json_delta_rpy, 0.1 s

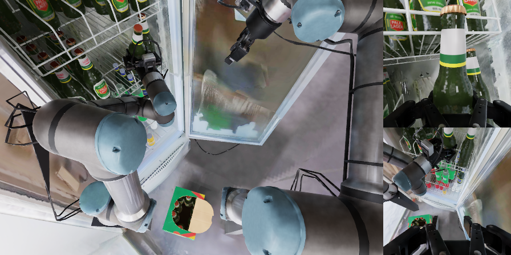R 397 -112 1268, 15 40 -90, 94 -34 0, 52. L 543 246 1150, 87 49 2, 49 -86 -15, 67. Camera -128 -7 1695, 51 1 -86, 5 -100 2

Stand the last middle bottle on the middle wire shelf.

{"right": {"position": {"x": -0.8, "y": 0.5, "z": 1.1}, "rotation": {"roll": 0.2, "pitch": -0.2, "yaw": 0.1}}, "left": {"position": {"x": 0.0, "y": 0.0, "z": -5.9}, "grip": 0.30}}
